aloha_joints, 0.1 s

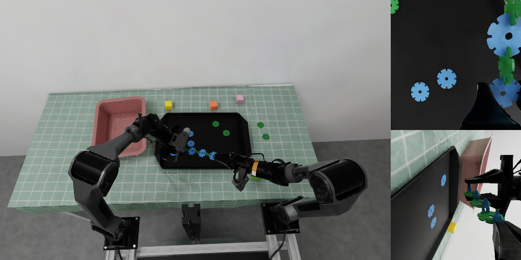R joints 14 86 -7 -52 -61 -87, 206 -81 150, 45 84 -29, -1 33 94, 1. L joints -26 103 -65 -34 50 110, 282 58 91, -4 -44 -90, -90 40 -16, 31. Camera -111 20 932, 49 -3 -87, -8 -100 -1
[-0.447, 1.790, -1.131, -0.595, 0.870, 1.926, 0.31, 0.248, 1.498, -0.124, -0.899, -1.063, -1.517, 0.01]

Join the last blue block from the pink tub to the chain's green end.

[-0.453, 1.788, -1.132, -0.594, 0.869, 1.918, 0.21, 0.248, 1.498, -0.124, -0.899, -1.063, -1.517, 0.00]
